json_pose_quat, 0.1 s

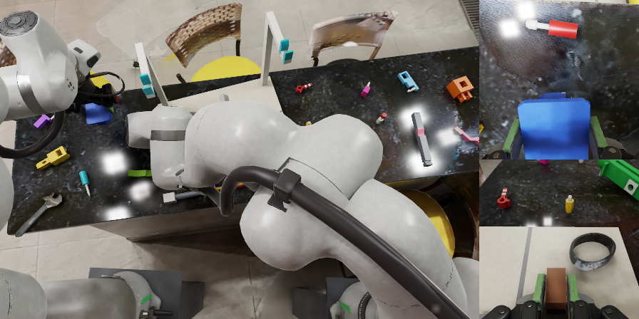R 464 -1 45, 26 -83 -50, -95 -30 0, 20. L 478 412 102, 0 0 -100, 25 -97 0, 61. Camera 75 5 917, 32 2 -95, 4 -100 -1
{"right": {"position": [0.464, -0.001, 0.045], "rotation": [0.297, 0.700, -0.510, 0.404], "gripper": 0.020}, "left": {"position": [0.478, 0.412, 0.102], "rotation": [0.001, -0.992, -0.125, -0.001], "gripper": 0.061}}

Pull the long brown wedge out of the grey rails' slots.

{"right": {"position": [0.476, -0.041, 0.046], "rotation": [0.296, 0.700, -0.509, 0.404], "gripper": 0.000}, "left": {"gripper": 0.021}}
